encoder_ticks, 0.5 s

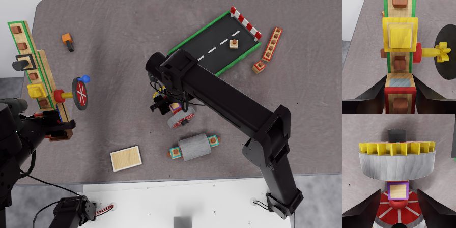R joints 44 131 119 -78 0 17, 321 4 77, -1 0 -100, 45 -89 -1, 55. L joints 2 52 67 -61 -1 -1, 246 319 259, 68 4 -73, 7 -100 1, 31. Camera 76 32 765, 30 -1 -95, -5 -100 0
2550,3534,3404,1159,2048,2236,55,2075,2634,2811,1353,2038,2039,31

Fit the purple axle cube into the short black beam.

2550,3535,3361,1208,2048,2231,54,2075,2634,2811,1353,2038,2039,0
